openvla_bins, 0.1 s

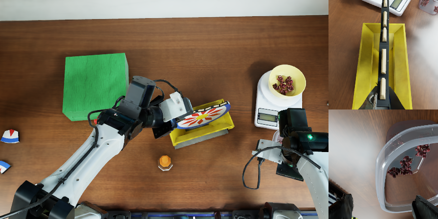R 371 155 791, 38 32 87, 31 -93 20, 54. L 46 23 788, 73 2 68, 29 89 -35, 9. Camera 906, -1 -35 -94

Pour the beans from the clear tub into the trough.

128 128 128 128 128 128 144 128 129 129 128 128 127 0
